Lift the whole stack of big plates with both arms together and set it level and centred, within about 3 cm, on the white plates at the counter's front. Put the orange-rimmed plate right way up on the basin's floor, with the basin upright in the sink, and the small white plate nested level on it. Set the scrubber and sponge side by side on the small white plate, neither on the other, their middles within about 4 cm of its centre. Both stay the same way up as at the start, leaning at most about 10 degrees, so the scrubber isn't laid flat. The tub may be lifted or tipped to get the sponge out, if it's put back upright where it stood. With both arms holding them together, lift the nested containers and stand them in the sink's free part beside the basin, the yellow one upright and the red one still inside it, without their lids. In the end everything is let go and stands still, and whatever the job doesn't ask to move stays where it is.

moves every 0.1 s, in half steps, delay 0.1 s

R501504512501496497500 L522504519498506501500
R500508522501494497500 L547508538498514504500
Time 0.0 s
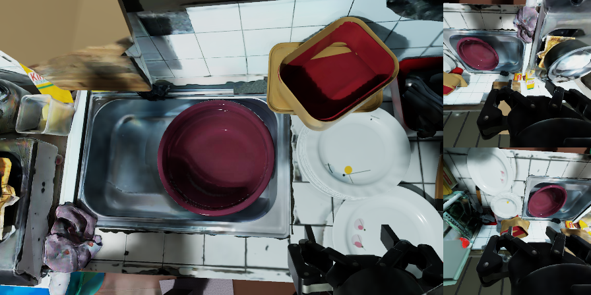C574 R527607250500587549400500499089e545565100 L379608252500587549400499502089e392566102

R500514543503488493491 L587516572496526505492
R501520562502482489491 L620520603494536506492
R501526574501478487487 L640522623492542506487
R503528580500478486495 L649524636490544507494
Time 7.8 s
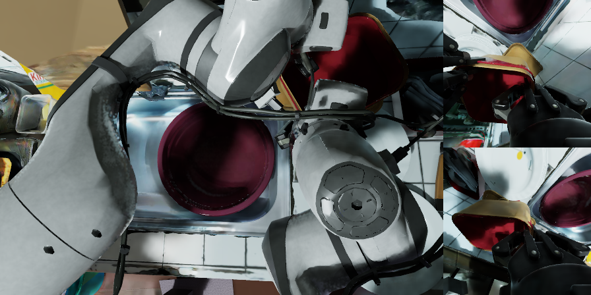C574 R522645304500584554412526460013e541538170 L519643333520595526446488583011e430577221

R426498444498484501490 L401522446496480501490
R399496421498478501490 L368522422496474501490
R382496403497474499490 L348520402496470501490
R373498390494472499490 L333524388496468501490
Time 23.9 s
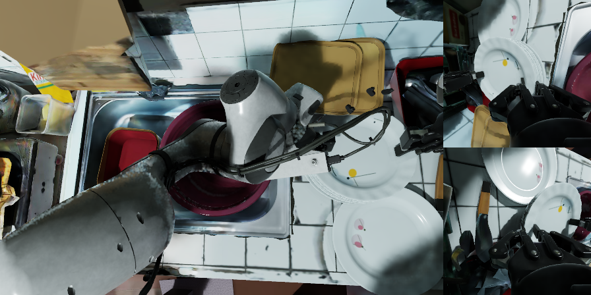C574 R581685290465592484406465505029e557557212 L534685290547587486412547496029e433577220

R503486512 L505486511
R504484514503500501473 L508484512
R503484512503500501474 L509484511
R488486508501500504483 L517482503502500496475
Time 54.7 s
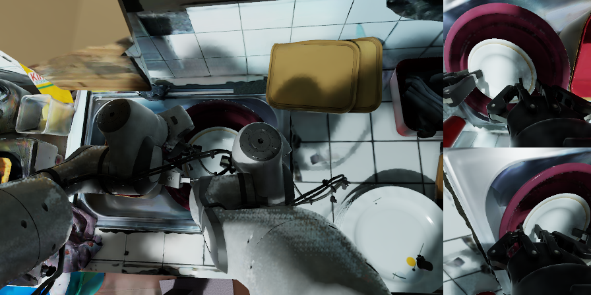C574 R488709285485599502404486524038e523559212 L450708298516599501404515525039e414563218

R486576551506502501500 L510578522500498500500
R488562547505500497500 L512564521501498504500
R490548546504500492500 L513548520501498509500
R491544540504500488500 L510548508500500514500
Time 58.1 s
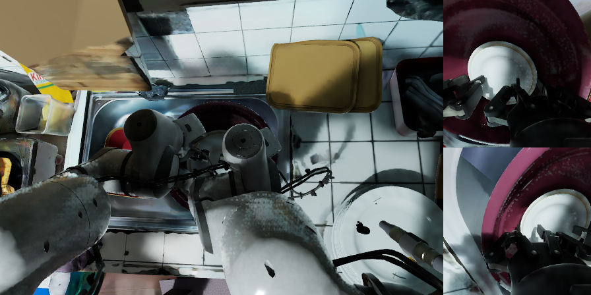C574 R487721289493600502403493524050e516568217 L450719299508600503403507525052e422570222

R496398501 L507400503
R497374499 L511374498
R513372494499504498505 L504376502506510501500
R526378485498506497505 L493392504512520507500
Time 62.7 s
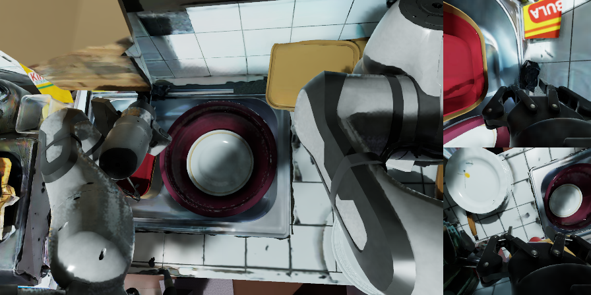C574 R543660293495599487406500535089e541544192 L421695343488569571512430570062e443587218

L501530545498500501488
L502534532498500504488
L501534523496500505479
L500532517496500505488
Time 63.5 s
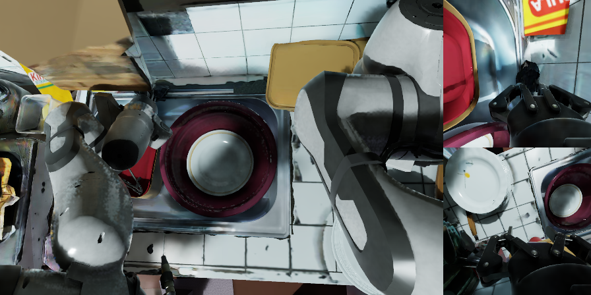C574 R543660293495599487406500535089e541544192 L422698346489570571512430570018e441590222

L498516523499500503482
L497516517498498501492
L496516512498498501494
L496514512498498501494
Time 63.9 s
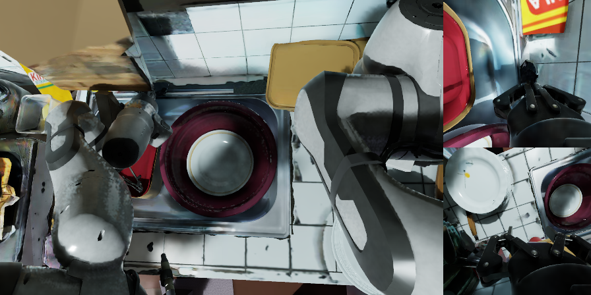C574 R543660293495599487406500535089e541544192 L422699347489569571512430570006e441591222

L498514511497498502494
L498514511
L497512509
L497510509
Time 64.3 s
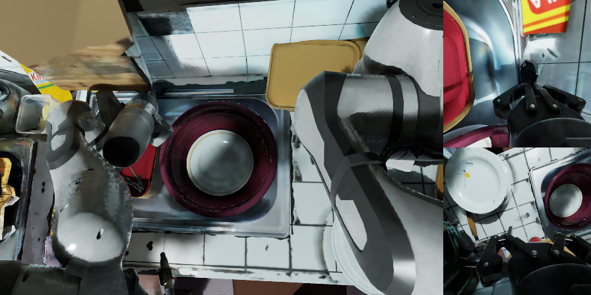C574 R543660293495599487406500535089e541544192 L422699347489569571512430570006e441591223

L497510509
L497510509
L497510509
L498500497
L500490486
L503480472
L504472456
L510462421
L513454390
L517448368
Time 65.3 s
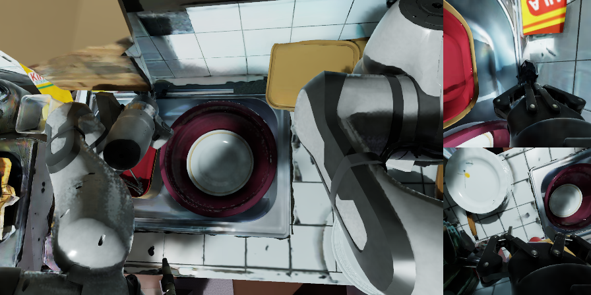C574 R543660293495599487406500535089e541544192 L423697344488569571513430571006e443589219

L520446354
L511458384
L500470418
L494478451
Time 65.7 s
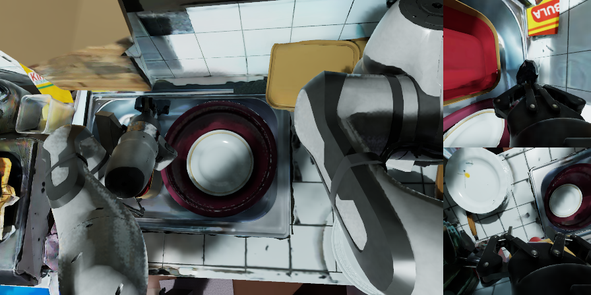C574 R543660293495599487406500535089e541544192 L426693329487570570514431571006e450583208

L491480472
L492480481
L498480482
L500484483
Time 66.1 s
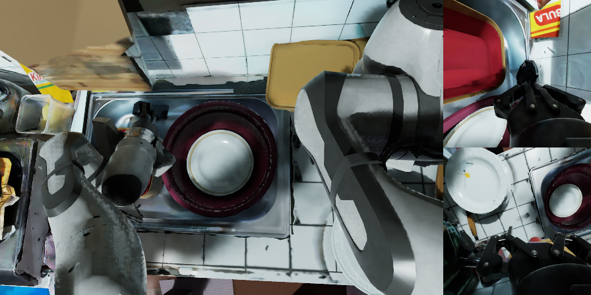C574 R543660293495599487406500535089e541544192 L425692326487570570513431571006e450581206

L503488486
L504494492
L505498497
hold
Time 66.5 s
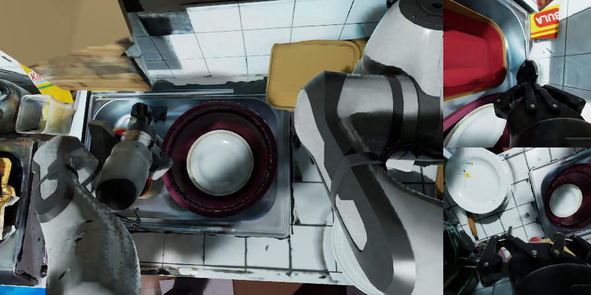C574 R543660293495599487406500535089e541544192 L425690324488570570512431571006e450579205

hold
L498502504
L498502504
L498502504
L498502504
L498502504
L498502504
L498502504
L518494491493498500495
L539486479484496498495
L575472454472494497495
L609456436459494493495
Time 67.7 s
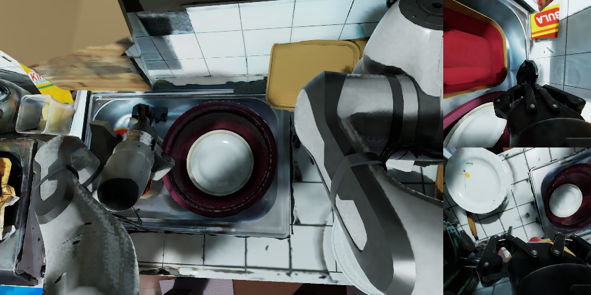C574 R543660293495599487406500535089e541544192 L427690323487572568512433573006e448576204

L630454425451492492495
L635452424447492492495
L627466431443492497495
L618486442440490504495
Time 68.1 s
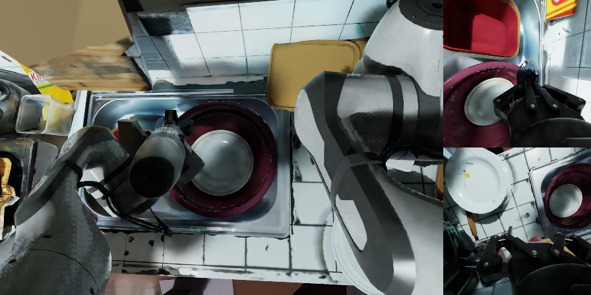C574 R543660293495599487406500535089e541544192 L446689312484586548507452588006e435561201

L606522450439488510495
L602556458437488514495
L583586476456492513495
L567606496474494508495
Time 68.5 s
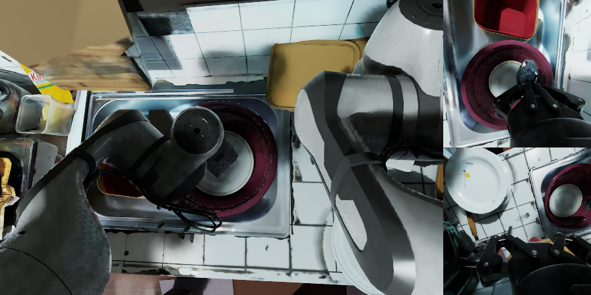C574 R543660293495599487406500535089e541544192 L463690301478596516503485599006e431561205

L542622508489496505495
L525626512493496504495
L516612516
L515600522
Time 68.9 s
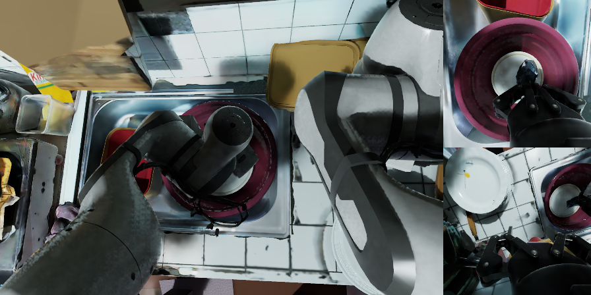C574 R543660293495599487406500535089e541544192 L468706299475596510504490599006e438571210

L515576522502494496495
L513556520504494495495
L513532520504494495495
L511516517502494496495
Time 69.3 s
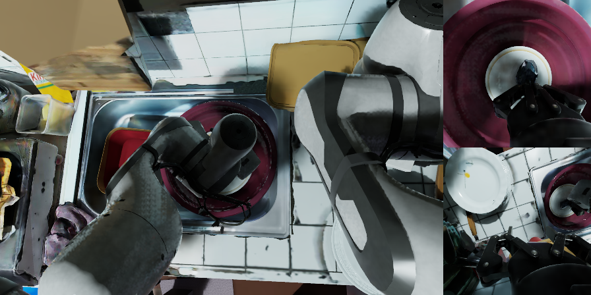C574 R543660293495599487406500535089e541544192 L468717300474596510505491599006e441578214

L513508515502494496540
L511506512502494496540
L509506511502494496540
L507508510502494496540
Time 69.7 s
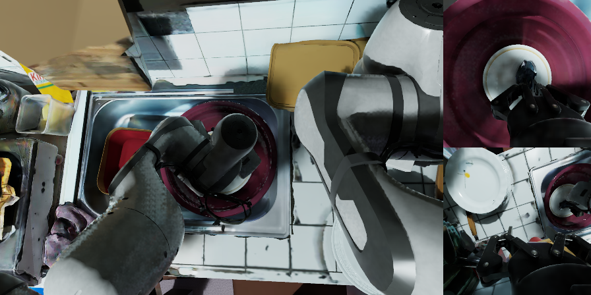C574 R543660293495599487406500535089e541544192 L469718301475596510505491599022e441579215

L506508508502494496533
L504506507502496499524
L503504505502498499514
L504502502500500500505
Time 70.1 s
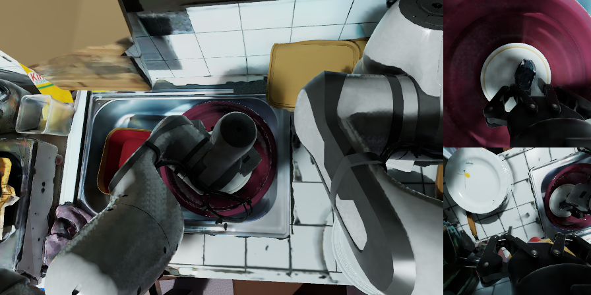C574 R543660293495599487406500535089e541544192 L469719302476596510502490599061e441580216

hold
hold
hold
L496498498
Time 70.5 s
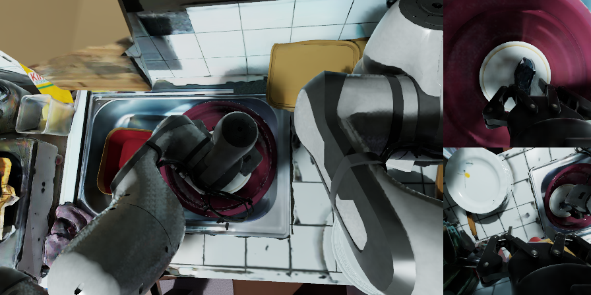C574 R543660293495599487406500535089e541544192 L470719302476597511502490599060e441580216

L496498498
L496498498
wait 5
L498464497
L498432497
L498400497
L493378493
L468376488498498504500
L443384483498494504500
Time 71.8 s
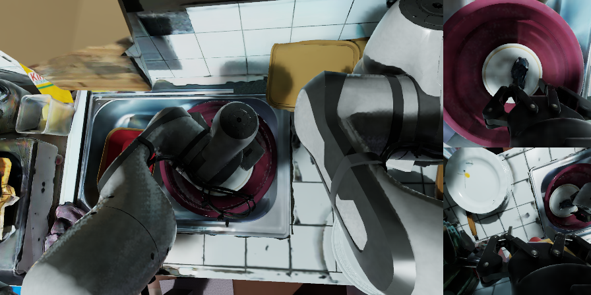C574 R543660293495599487406500535089e541544192 L471708304477597511501489599060e438575214

L396402481496488505492
L358416479496482505492
L334424479493478504488
L326426477493478504495
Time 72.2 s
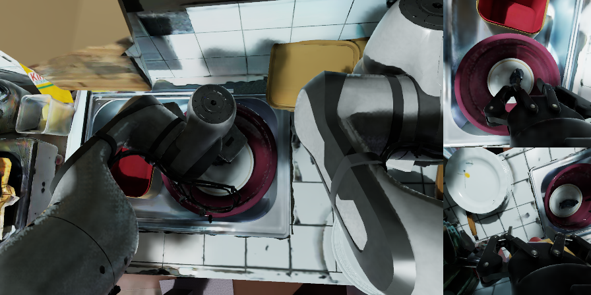C574 R543660293495599487406500535089e541544192 L455693305475597508491489599051e430564210

L329428478492476503490
L333428477494476502495e415436470
L338430481495476496495e411442471
L337434487496476491500
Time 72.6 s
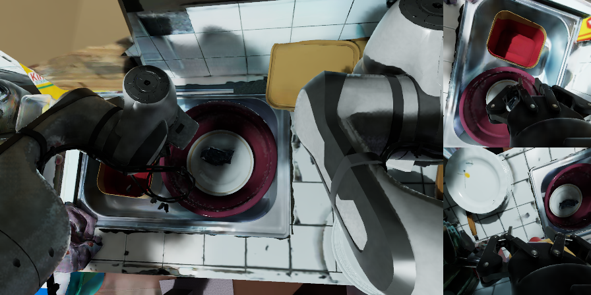C574 R543660293495599487406500535089e541544192 L433685306474597503479491597041e421557208

L337436494498476487500
L338440496498476482500
L346444500500474478500
L348450503499474477500
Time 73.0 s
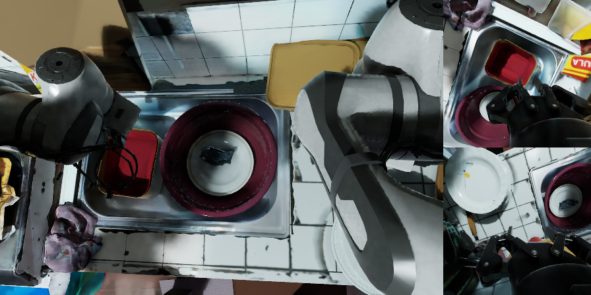C574 R543660293495599487406500535089e541544192 L406677308480598500465493593041e409552206

L351458511498474479500
L354466519499474481500
L356474534499476488500
L357484545501476494500
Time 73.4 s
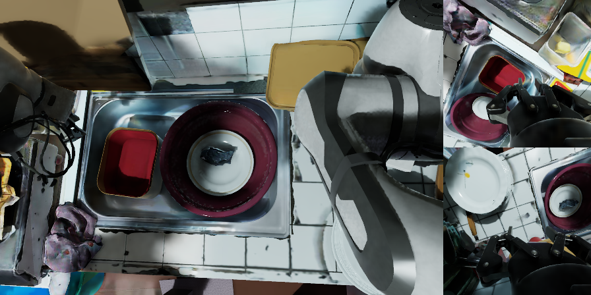C574 R543660293495599487406500535089e541544192 L378670311492600499449496586041e399551207

L354496559499478498500
L353508568498478501500
L375514565497482502500
L396516560497484502500
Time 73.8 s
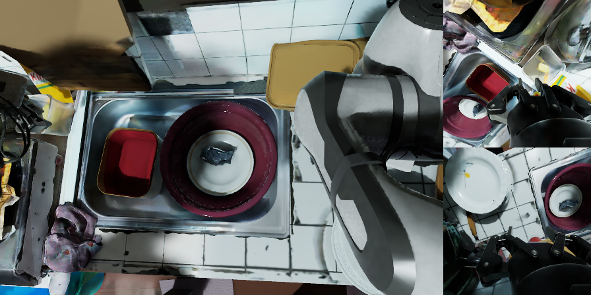C574 R543660293495599487406500535089e541544192 L358669317493600500440496580041e395554212

L440514543497492502500e481542551
L472508531e488528532
L495502518
L502498511
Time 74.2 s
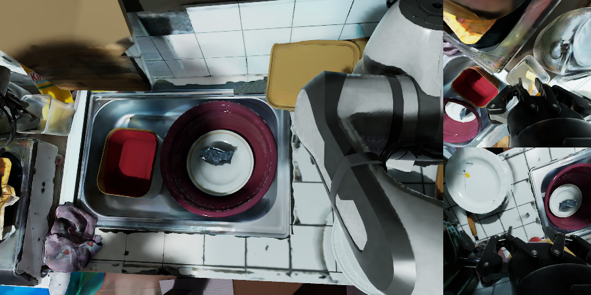C574 R543660293495599487406500535089e541544192 L348671322492600500436495576041e392559219

L502496506
L501498504
hold
hold
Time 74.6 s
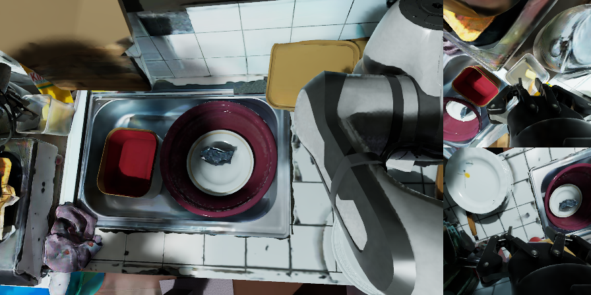C574 R543660293495599487406500535089e541544192 L348670323493600500436496577041e391560219

hold
hold
hold
hold
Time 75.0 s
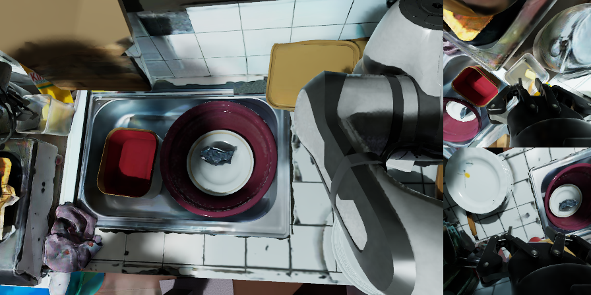C574 R543660293495599487406500535089e541544192 L348671323493600499436496577041e391560220

hold
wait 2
L492488496502472499500
L486478493504446499500
L480470492506426498500
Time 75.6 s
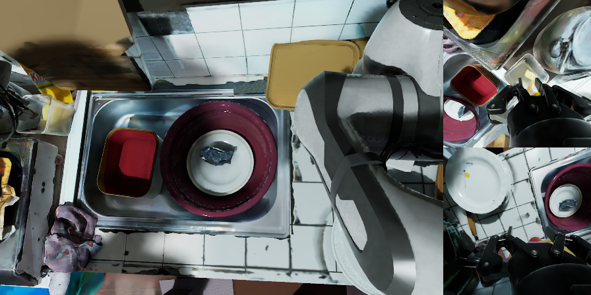C574 R543660293495599487406500535089e541544192 L347671323492600498431496572041e391560220

L480468492508416497500
L494474494508412494500
L508482497510412493500
L519494499510410493500
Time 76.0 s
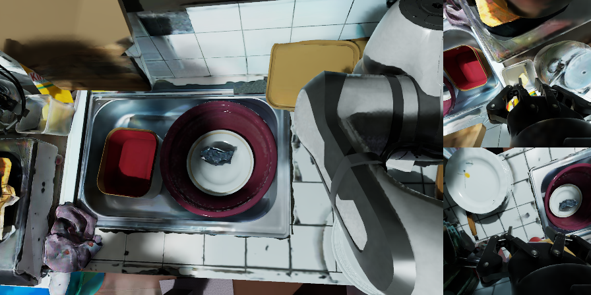C574 R543660293495599487406500535089e541544192 L343667322492600498408493538041e391560220

L523502502510410493500
L523508502510410493500
L520514501511410495500
L519518499511410495500
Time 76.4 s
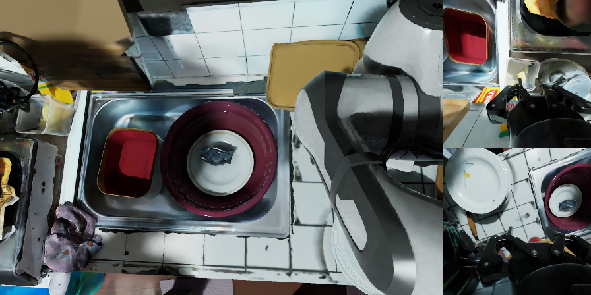C574 R543660293495599487406500535089e541544192 L345667323495600499400495492041e393560220

L517518500512408497500
L515518504512408497500e519498497
L514516507515408497500e519498497
L508512509513436498500
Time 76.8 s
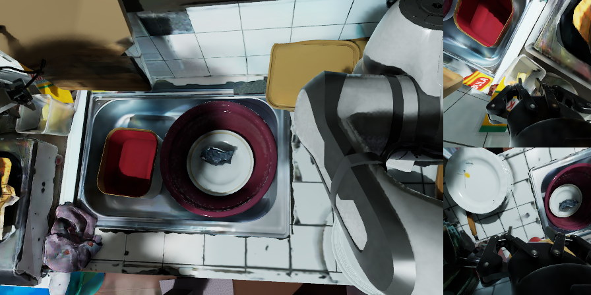C574 R543660293495599487406500535089e541544192 L347669322496600499414496448041e396561220

L506508508512462499500
L502504506512482499500
L500502507510490501500
L500502507510494501500
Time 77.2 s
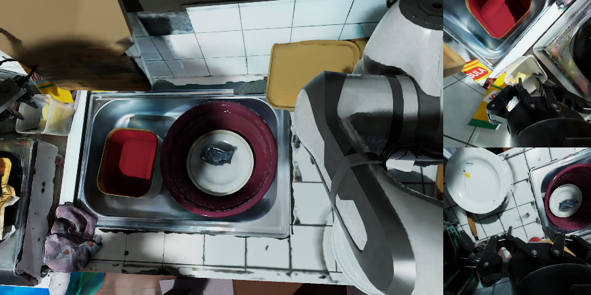C574 R543660293495599487406500535089e541544192 L348670322496600499426497432041e396561221

L502502506510496501500
L503502505507498500500
hold
hold
